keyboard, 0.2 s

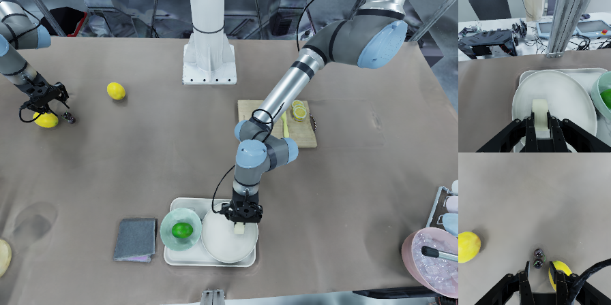R -618 725 499, 0 100 -1, -64 -1 -77, 47. L 80 765 82, -3 87 -50, -100 0 6, 26. Camera 808, 5 91 42, 100 -6 0

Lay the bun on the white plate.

R> x1 L> z18
